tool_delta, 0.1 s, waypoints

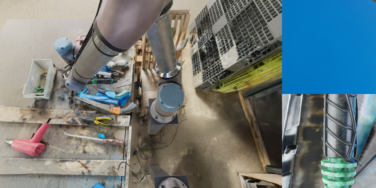R -335 715 419, 1 100 0, 3 0 -100, 21. L -198 292 -596, -84 54 -7, 7 -1 -100, 87. Camera 760, 1 91 42, 100 -1 0

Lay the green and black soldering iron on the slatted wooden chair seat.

R500500469500499500479
